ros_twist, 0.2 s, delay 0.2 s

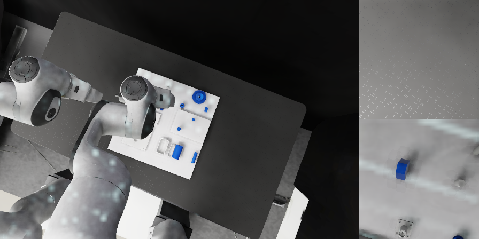R 508 19 100, 1 1 -100, 27 -96 -1, 39. L 450 268 142, -1 -1 -100, 0 -100 1, 28. Camera 448 -132 910, 4 2 -100, 35 -94 0

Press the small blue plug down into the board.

right_twist: {linear: {x: 0.023, y: 0.034, z: 0.000}, angular: {x: -0.02, y: 0.01, z: -0.19}}
right_gripper: {position: 0.040}
left_twist: {linear: {x: 0.000, y: 0.000, z: 0.000}, angular: {x: 0.00, y: 0.00, z: 0.00}}
left_gripper: {position: 0.030}
